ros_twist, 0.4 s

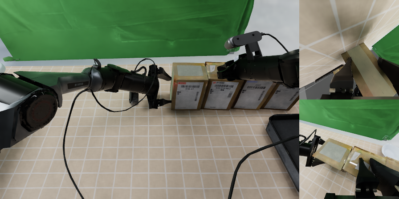R 463 -219 153, 74 30 -60, 37 -93 0, 22. L 469 -53 56, 34 -75 -57, 86 -1 51, 75. Camera 14 1 519, 67 2 -75, 0 -100 -2

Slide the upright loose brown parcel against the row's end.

right_twist: {linear: {x: 0.000, y: 0.000, z: 0.000}, angular: {x: 0.00, y: 0.00, z: 0.00}}
right_gripper: {position: 0.022}
left_twist: {linear: {x: -0.004, y: 0.041, z: -0.004}, angular: {x: 0.03, y: 0.05, z: 0.06}}
left_gripper: {position: 0.074}
